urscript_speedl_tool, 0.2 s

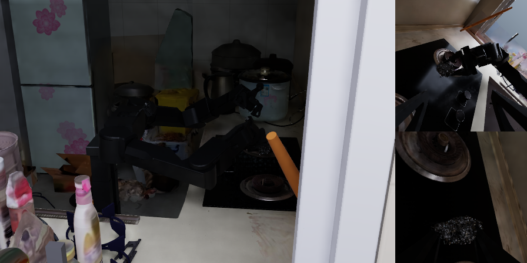R 270 690 1701, 50 65 57, 86 -46 -23, 42. L 239 580 1861, 14 24 -96, -77 -59 -26, 83. Base. Camera 793, 0 34 94, 100 0 0

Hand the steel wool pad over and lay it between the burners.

speedl(in_tool([-0.014, -0.009, 0.054, 0.26, -0.36, 0.49]), a=5) # right
rq_move(255) # right
speedl(in_tool([0.000, 0.000, 0.000, 0.00, 0.00, 0.00]), a=5) # left
rq_move(39) # left
set_base([0.000, 0.000, 0.00])
